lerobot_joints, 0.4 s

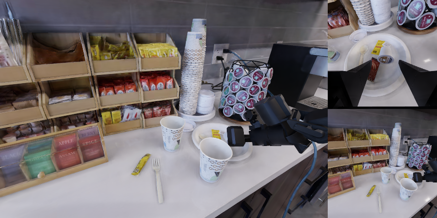R joints 22 92 43 5 22 31, 393 91 60, 76 -10 -65, -25 -96 -14, 64. Camera 99 537 417, 80 -38 -47, -43 -90 2
{"j1.pos": 22.3, "j2.pos": 92.5, "j3.pos": 42.7, "j4.pos": 5.5, "j5.pos": 22.4, "j6.pos": 30.7, "grip.pos": 74}

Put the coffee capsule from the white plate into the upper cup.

{"j1.pos": 21.3, "j2.pos": 97.6, "j3.pos": 42.7, "j4.pos": 10.9, "j5.pos": 21.6, "j6.pos": 29.9, "grip.pos": 76}
